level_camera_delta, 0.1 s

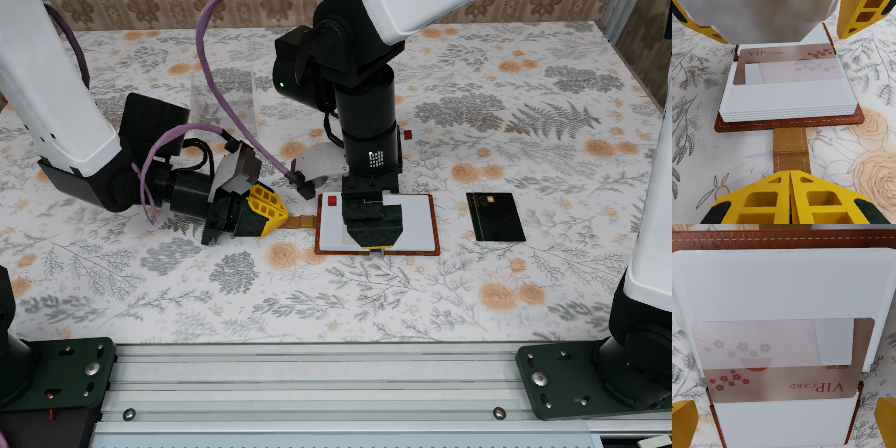R 41 420 371, 11 99 3, 3 -3 100, 93. L -85 444 377, 93 37 -3, -5 4 -100, 0. Camera 457, -2 77 63, 100 2 0

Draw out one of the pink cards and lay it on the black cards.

R498501500499500500501 L494509494494498505500
